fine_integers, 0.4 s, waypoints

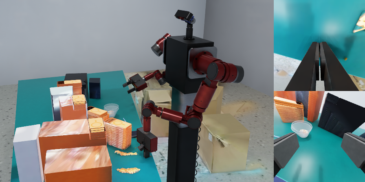R 289 -423 175, 93 3 -37, 14 -95 28, 78. L 398 284 13, 0 0 -100, 20 -98 0, 1. Camera 937 1620 935, -32 -88 -34, -94 34 0
28874,-42322,17540,24476,4128,16649,7774,39792,28438,1272,31255,3170,-39,140

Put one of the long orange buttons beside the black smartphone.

28874,-42322,17540,24476,4128,16649,7763,39194,27178,3513,31235,2604,175,0
